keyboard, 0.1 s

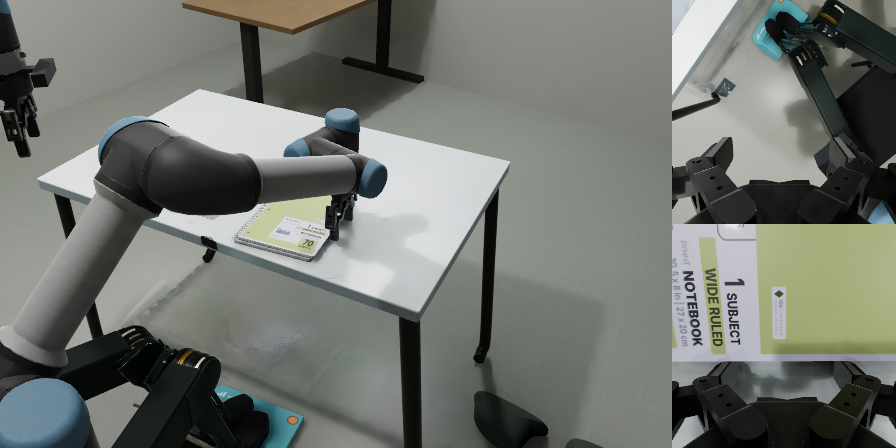R 13 866 1214, 0 100 0, 39 0 92, 85. L -620 574 1098, 1 100 -2, 20 -2 -98, 85. Camera 877, 0 58 82, 100 0 0

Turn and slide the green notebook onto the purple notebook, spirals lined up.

-
